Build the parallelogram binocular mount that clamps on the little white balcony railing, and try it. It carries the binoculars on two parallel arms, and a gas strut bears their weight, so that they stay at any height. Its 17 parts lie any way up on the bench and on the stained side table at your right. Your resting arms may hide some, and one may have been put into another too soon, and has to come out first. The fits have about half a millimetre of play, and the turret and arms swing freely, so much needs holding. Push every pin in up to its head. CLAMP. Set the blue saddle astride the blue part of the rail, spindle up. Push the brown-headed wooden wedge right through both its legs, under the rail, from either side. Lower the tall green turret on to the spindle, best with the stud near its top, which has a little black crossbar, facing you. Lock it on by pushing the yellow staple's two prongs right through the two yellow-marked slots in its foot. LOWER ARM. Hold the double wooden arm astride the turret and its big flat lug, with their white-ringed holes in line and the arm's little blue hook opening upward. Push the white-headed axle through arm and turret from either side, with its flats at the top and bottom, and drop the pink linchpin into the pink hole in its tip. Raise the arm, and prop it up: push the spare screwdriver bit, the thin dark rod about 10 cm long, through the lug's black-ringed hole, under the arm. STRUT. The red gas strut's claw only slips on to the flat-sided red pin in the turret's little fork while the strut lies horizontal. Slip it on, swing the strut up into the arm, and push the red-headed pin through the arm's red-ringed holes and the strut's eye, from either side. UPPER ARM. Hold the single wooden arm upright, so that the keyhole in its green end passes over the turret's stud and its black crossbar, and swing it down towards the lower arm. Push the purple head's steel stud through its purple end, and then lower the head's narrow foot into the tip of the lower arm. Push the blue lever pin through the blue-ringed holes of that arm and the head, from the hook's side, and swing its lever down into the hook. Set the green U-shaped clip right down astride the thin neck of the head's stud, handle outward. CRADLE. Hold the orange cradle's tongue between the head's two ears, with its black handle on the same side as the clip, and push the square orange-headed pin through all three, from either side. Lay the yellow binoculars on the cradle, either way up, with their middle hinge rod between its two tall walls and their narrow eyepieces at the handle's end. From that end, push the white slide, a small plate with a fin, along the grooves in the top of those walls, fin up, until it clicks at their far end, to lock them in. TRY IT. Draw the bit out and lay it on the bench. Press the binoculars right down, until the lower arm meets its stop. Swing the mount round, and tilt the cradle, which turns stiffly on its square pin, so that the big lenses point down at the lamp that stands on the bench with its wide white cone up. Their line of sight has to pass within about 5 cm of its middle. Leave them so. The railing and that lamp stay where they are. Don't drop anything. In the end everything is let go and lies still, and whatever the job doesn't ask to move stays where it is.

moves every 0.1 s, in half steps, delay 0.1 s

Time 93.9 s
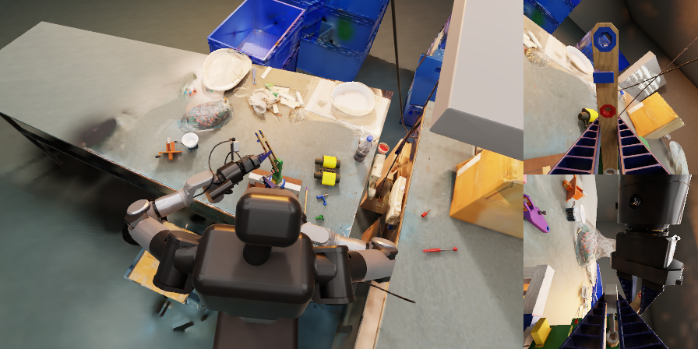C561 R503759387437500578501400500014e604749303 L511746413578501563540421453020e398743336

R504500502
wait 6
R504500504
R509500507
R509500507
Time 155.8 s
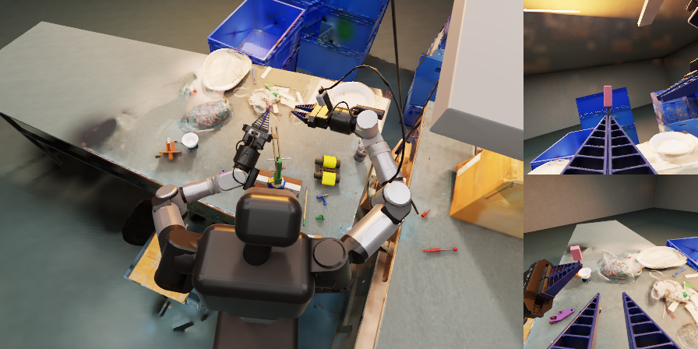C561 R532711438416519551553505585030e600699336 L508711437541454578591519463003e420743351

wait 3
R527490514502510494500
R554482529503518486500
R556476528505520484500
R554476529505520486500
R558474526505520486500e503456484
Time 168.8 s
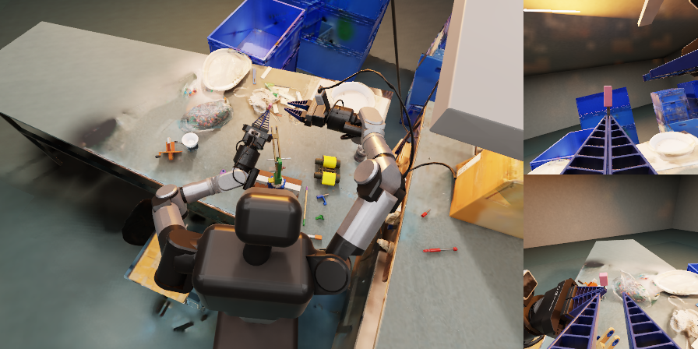C561 R523701433408504539539503592030e584678341 L508711437541454578591519463003e420743351

R488508497e502504500
R488506497498498496500e504504500
R488504497
R494502500500498498500
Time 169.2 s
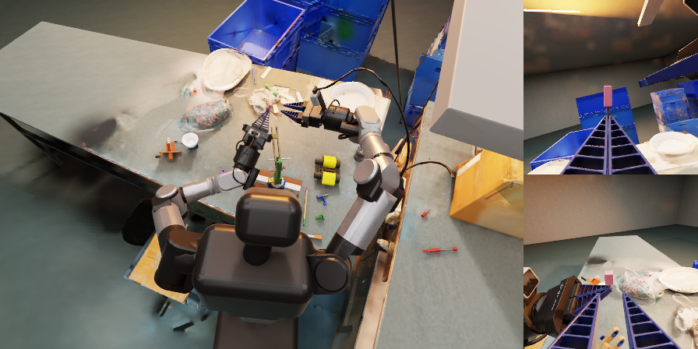C561 R520703432407507537537503593030e584678341 L508711437541454578591519463003e420743351

hold
hold
hold
hold
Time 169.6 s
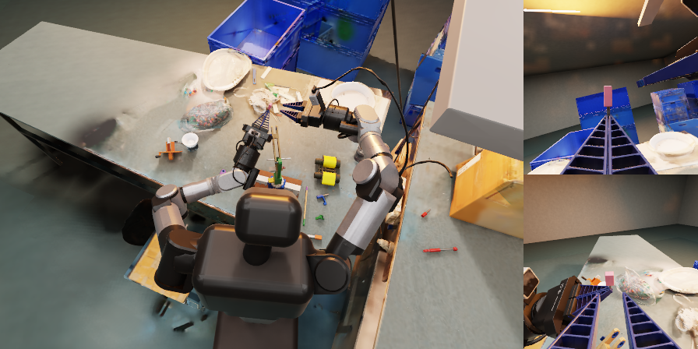C561 R520703432407508536537503593030e583679342 L508711437541454578591519463003e420743351

R480504505
R467504510500502502500
R468502508
R474502506
R476500508
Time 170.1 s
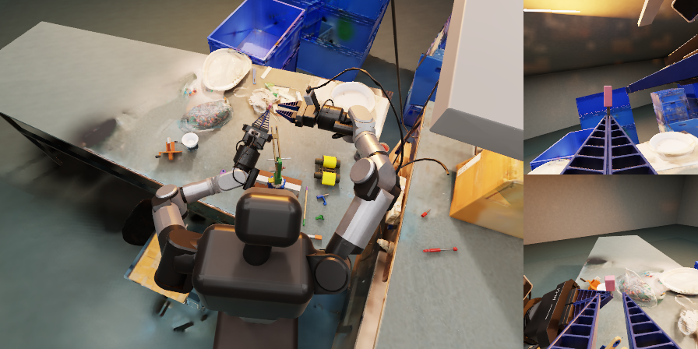C561 R515704434407507537537503593030e582679343 L508711437541454578591519463003e420743351

R478498507
R485498509
R488498507
R488498507
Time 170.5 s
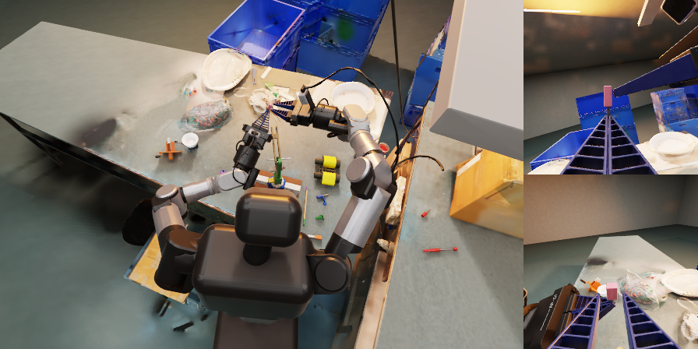C561 R511704435407507537537503593030e579679344 L508711437541454578591519463003e420743351

R488498507e502510504
R486498507e504510504
R496494506502502502470
R500496504502502500470
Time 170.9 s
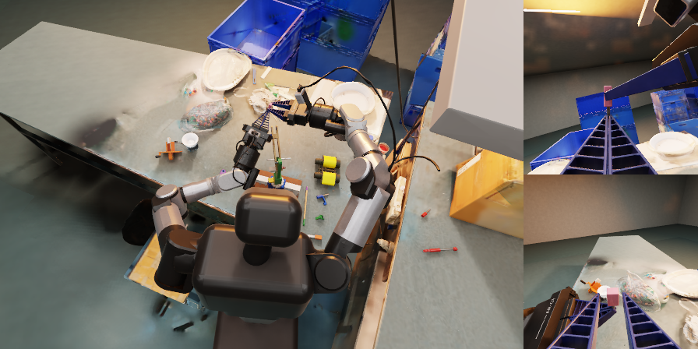C561 R508704436407507537537503593023e579681345 L508711437541454578591519463003e420743351

R502498502500500500483
R500498500500500500487
R500498500500500500487
R500498500500500500487
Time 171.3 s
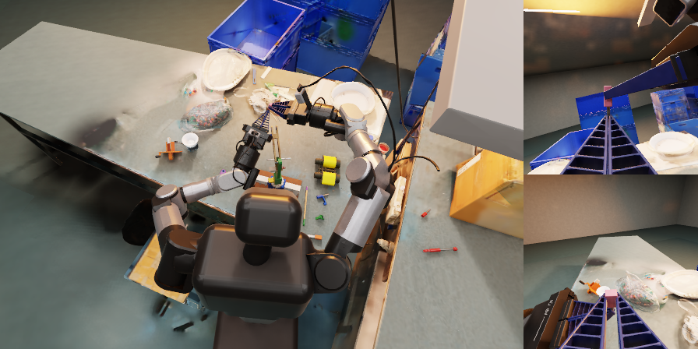C561 R508704436407507537537503593013e579681345 L508711437541454578591519463003e420743351

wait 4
L498500500500500500520
L498500500500500500520
L500500500500500500514
hold
hold
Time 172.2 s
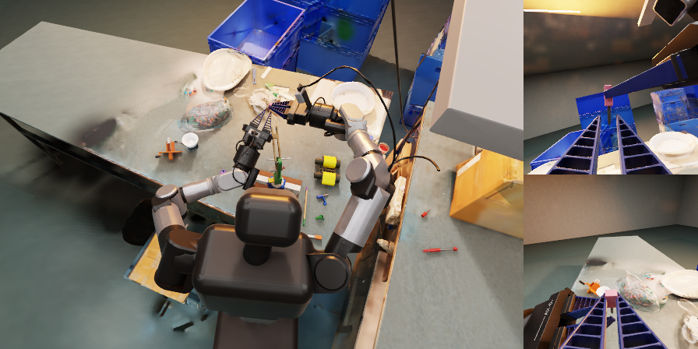C561 R508704436407507537537503593013e579681345 L508711437541454578591519463022e419743351

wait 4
L491510485
L484518471
L484520471
L493510482
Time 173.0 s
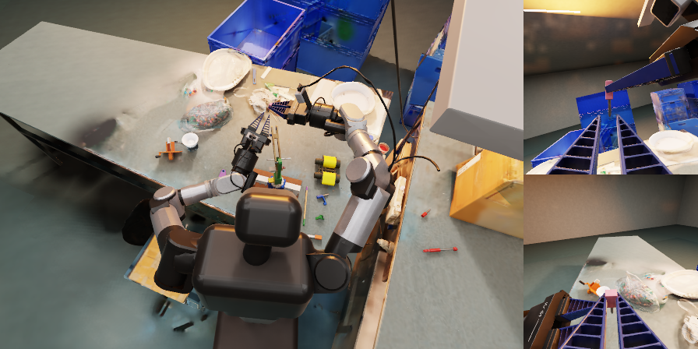C561 R508704436407507537537503593013e579681345 L506713433541454578591519463022e417744349

L493508486
L491508485
L493510484
L495508486
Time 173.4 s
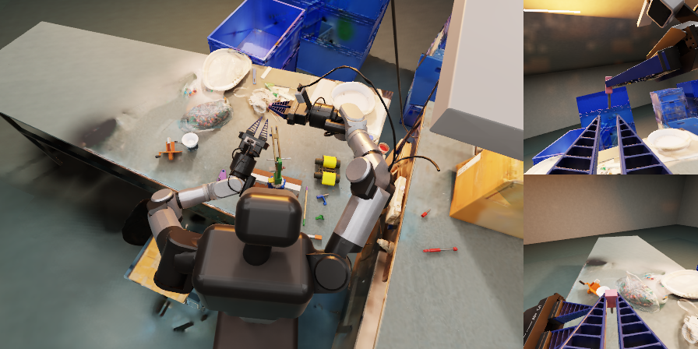C561 R508704436407507537537503593013e579681345 L505715430541454578591519463022e415745347

L493508488
L493508488
L493508488
L495506490
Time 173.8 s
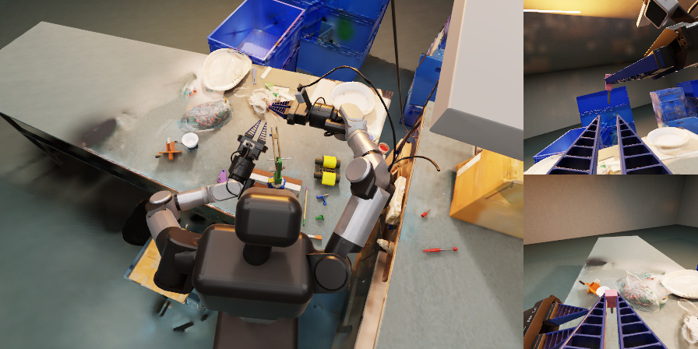C561 R508704436407507537537503593013e579681345 L503717428541454578591519463022e414746345

L498502496
hold
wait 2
R512494473500492496490
R524488444499486492490
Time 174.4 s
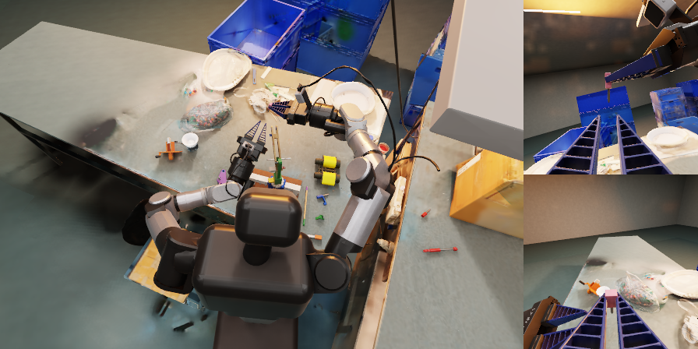C561 R508704435407508536536503593013e580680344 L503717427541454578591519463022e413746345

R532482438499484492490
R528492434499482490490
R530502436499484490490
R528502444497486492490
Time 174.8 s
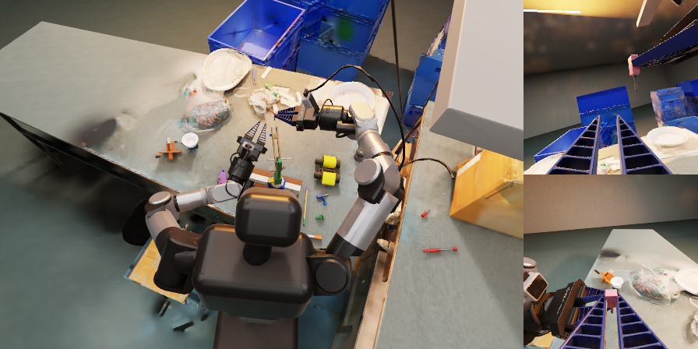C561 R514702422404514524524501597013e584676340 L503717427541454578591519463022e413746345

R519528459498490494490
R514554469500492496490
R514570469498492496490
R516570469498492496490
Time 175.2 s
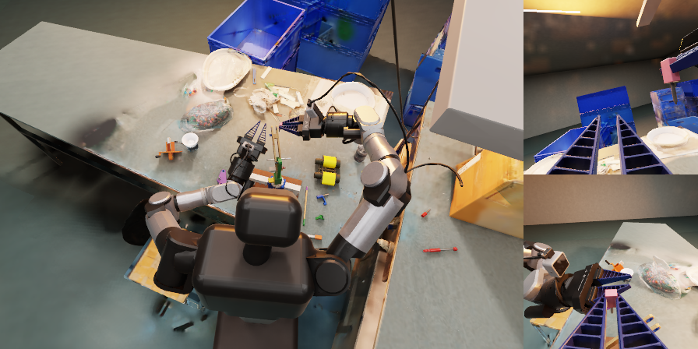C561 R518709413403519516517500599013e587676338 L503717427541454578591519463022e413746345

R516566469498494496490e524526496
R516568469498494496490e524526496
R512564471500492498490
R512566471498492496490
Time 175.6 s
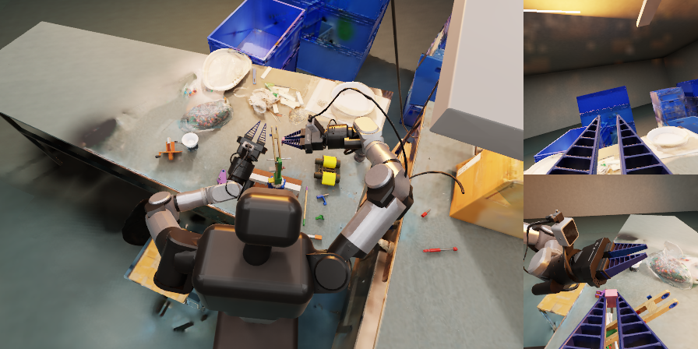C561 R521723407403522511511500599013e591680337 L503717427541454578591519463022e413746345

R512566471498492496490
R507540480
R505536484498498498490
R505538484500496498490
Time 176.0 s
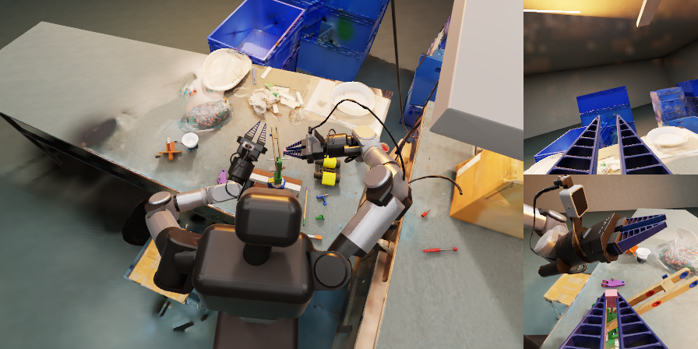C561 R523733402403524506507500600014e592684338 L503717427541454578591519463022e413746345

R509542485
R507534488500498498490
R505528490
R504518494498498498490
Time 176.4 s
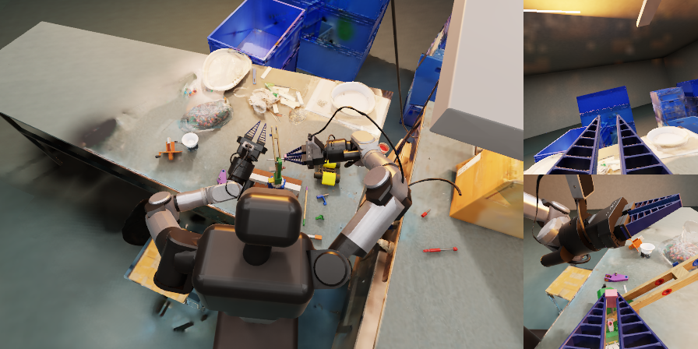C561 R524740400403525504505500600014e593686339 L503717427541454578591519463022e413746345

R502516496
R500516500e508518499
R502518500e510520497
R502512504
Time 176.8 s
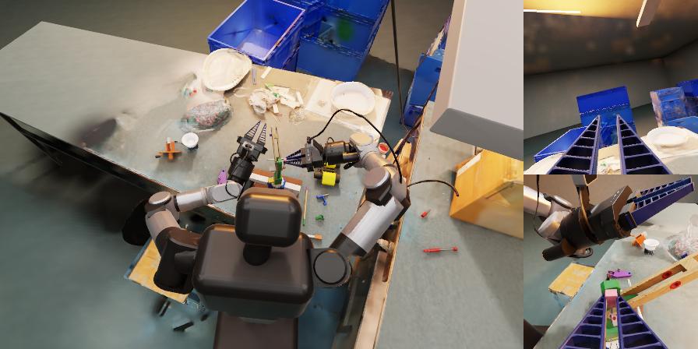C561 R524744399404526503503501600014e593688339 L503717427541454578591519463022e413746345

R502514502
R502514502
R500508502
hold
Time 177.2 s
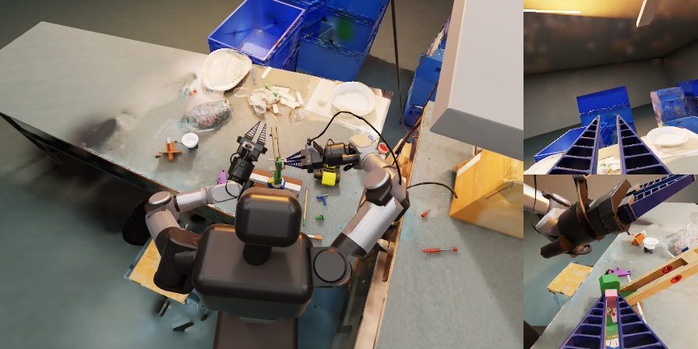C561 R524746399404526503503501600014e594690339 L503717427541454578591519463022e413746345

hold
hold
R500502502502500498490
R498504502502500494490
hold
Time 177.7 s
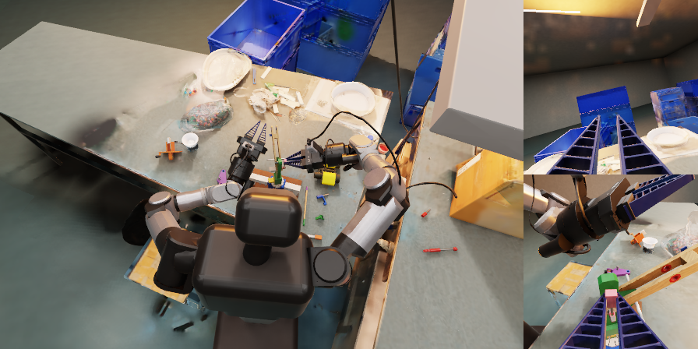C561 R524747399404527504504500600014e594690339 L503717427541454578591519463022e413746345

hold
R500506498
R500510498
R502514498
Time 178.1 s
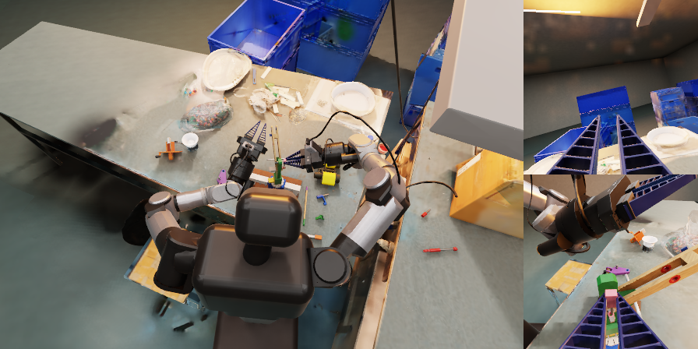C561 R524747399404528504504500600014e593690339 L503717427541454578591519463022e413746345

R502514500
R500510502
hold
hold
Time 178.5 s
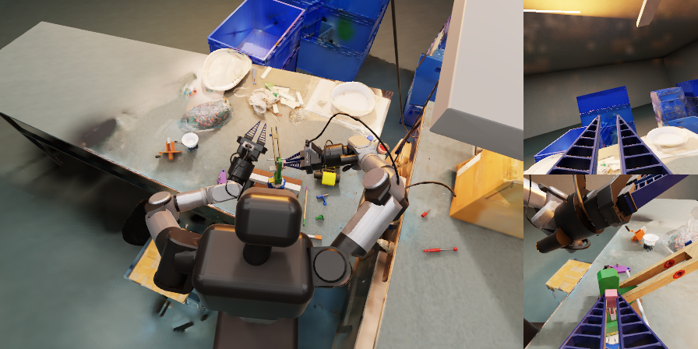C561 R524749399404528503503500600014e593691340 L503717427541454578591519463022e413746345

hold
hold
R502506500502500502490
R504512500502498504490
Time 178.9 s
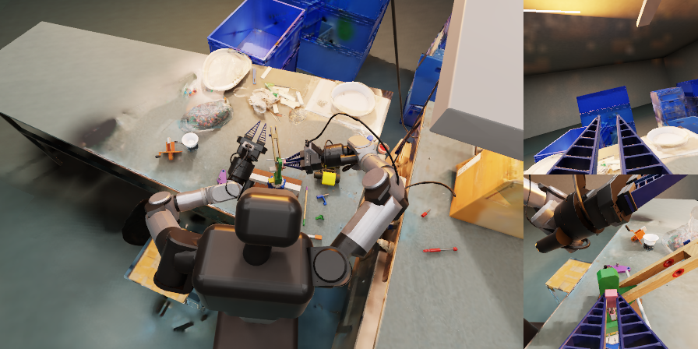C561 R524749399404528503503500600014e593691340 L503717427541454578591519463022e413746345

R504516498
R504516500500498502490
R502508500
R502510500
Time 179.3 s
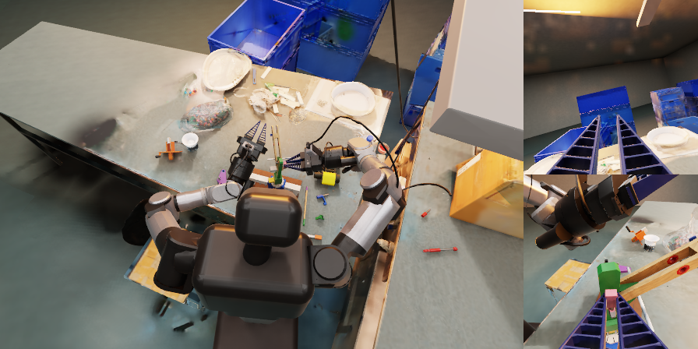C561 R524752399404526502502499600014e593694341 L503717427541454578591519463022e413746345

R502512498
R502510498
hold
hold
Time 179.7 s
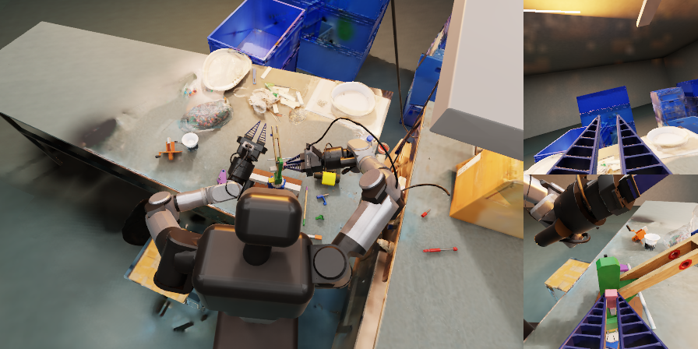C561 R524754399404526502502499600014e593696342 L503717427541454578591519463022e413746345

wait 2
R502504500500500502490
R502508502498500506490
R502506502
R500504500
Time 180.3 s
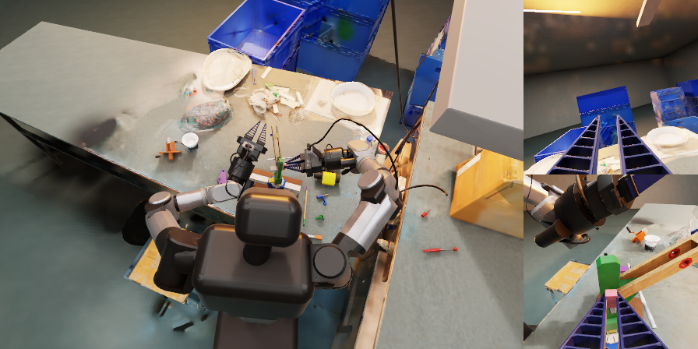C561 R524754399403524502502500600014e592697342 L503717427541454578591519463022e413746345

hold
hold
R500500500500500498519
R500500500500500498519
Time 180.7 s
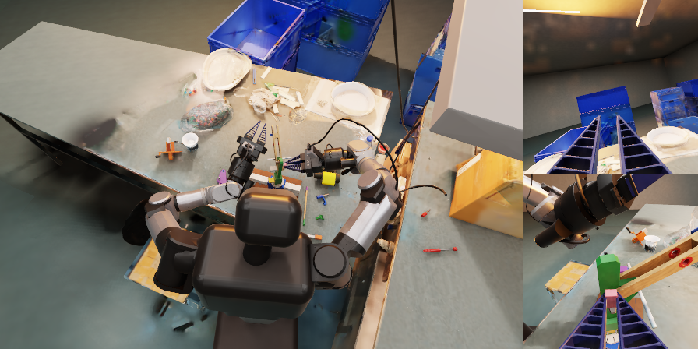C561 R524755399403524502502500600015e592698342 L503717427541454578591519463022e413746345

R500500500500500500514
hold
hold
hold
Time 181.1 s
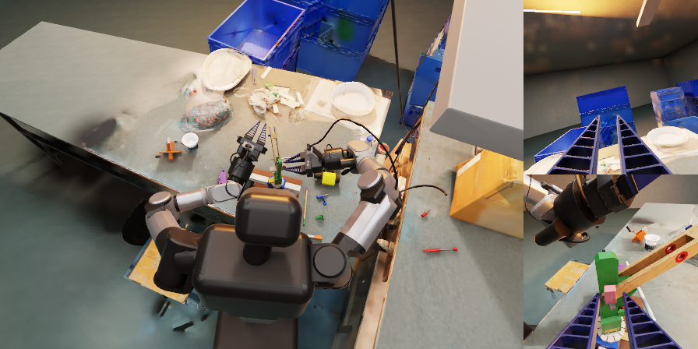C561 R525755399403524502502500600031e592698342 L503717427541454578591519463022e413746345

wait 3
R530492498
R558486498
R556492502
R556500492496510500500
R565502484492516501500
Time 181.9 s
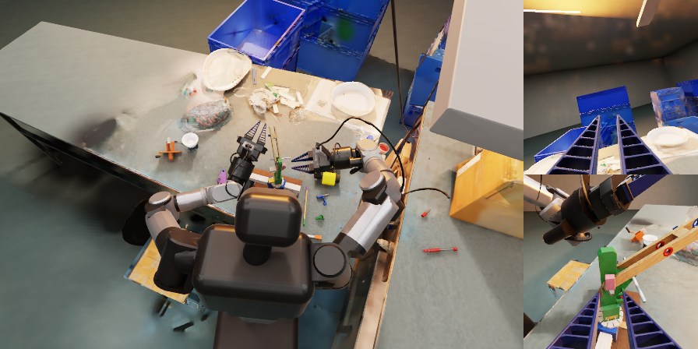C561 R533752399403523503503500600031e595698340 L503717427541454578591519463022e413746345

R563506484492516501500
R555510478490520503500
R560516472486528505500e556490434
R544516475490522503500e543496447
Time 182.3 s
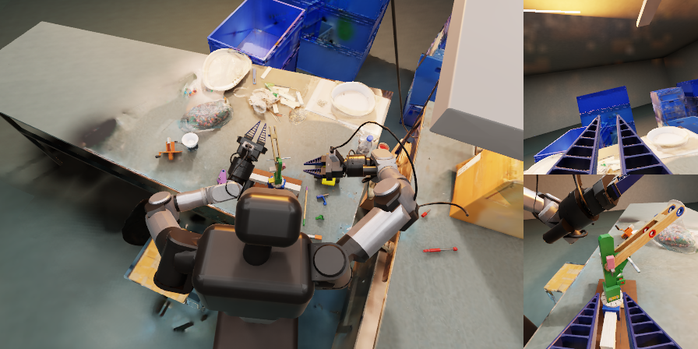C561 R547753395404522516517506598031e603696332 L503717427541454578591519463022e413746345

R540514475490520505500
R550512471488526505500
R546516475488522503500
R540514475488520505500
